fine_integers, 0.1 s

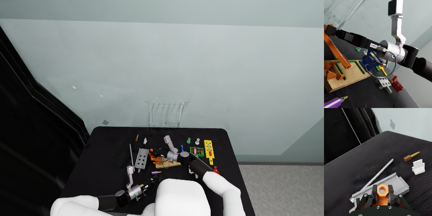R 524 143 126, 34 90 -26, 83 -42 -36, 20. L 342 86 98, 61 -78 -15, -50 -52 70, 53. Camera -79 65 1197, 70 2 -71, 5 -100 3
52368,14291,12556,-18158,-7906,-10533,2011,34200,8634,9834,18391,-1190,10498,5310

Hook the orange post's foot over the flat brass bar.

52259,14419,11779,-18170,-7903,-10521,0,34178,8619,9841,18376,-1189,10508,5430
